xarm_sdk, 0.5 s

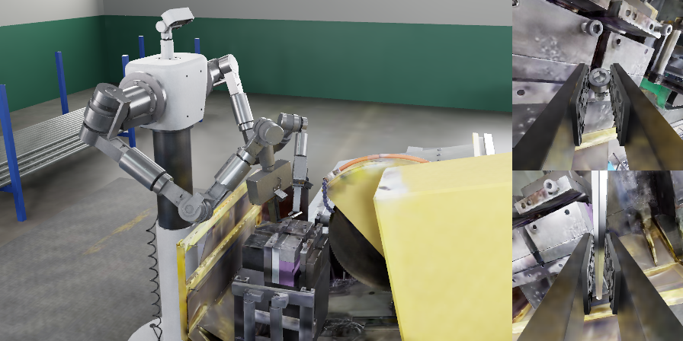R 465 -173 130, 10 11 -99, -36 -92 -14, 8. L 476 33 80, 10 -52 -85, 29 -80 53, 14. Camera 958 -1669 868, -33 88 -34, 94 35 0
right.set_servo_cartesian([465.1, -172.7, 130.0, -171.7, -3.2, -21.8])
right.set_gripper_position(69)
left.set_servo_cartesian([476.2, 32.9, 80.1, 148.1, 4.1, 17.1])
left.set_gripper_position(130)

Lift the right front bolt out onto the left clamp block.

right.set_servo_cartesian([458.8, -133.7, 93.8, -172.4, 15.8, -58.7])
right.set_gripper_position(0)
left.set_servo_cartesian([489.1, 54.4, 62.8, 157.8, 28.1, 51.7])
left.set_gripper_position(0)
